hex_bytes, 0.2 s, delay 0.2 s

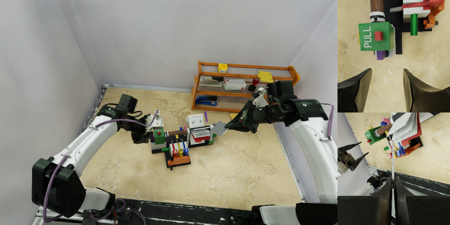R 242 524 351, -52 74 42, 68 66 -33, 3. L -87 656 378, 62 77 16, 11 11 -99, 50. Camera 819, 1 79 62, 100 -2 0

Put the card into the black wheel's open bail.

7B382280E80478A91BFFF91F85075C8967828F84FD
